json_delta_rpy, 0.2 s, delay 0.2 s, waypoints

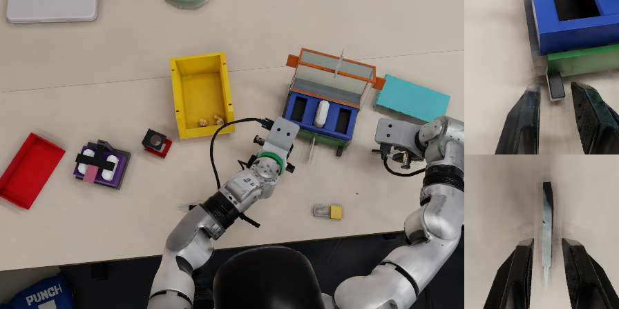R 275 -359 23, 9 17 -98, 89 -45 0, 23. L 353 -128 20, 62 -46 -64, -60 -80 0, 23. Camera 92 33 930, 26 -5 -96, -18 -98 0

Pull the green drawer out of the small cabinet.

{"right": {"position": {"x": -0.6, "y": -0.1, "z": -7.4}, "rotation": {"roll": -0.6, "pitch": 0.3, "yaw": 0.5}, "grip": 0.26}, "left": {"position": {"x": 1.9, "y": -0.9, "z": -5.1}, "rotation": {"roll": -0.1, "pitch": -0.1, "yaw": -0.2}}}
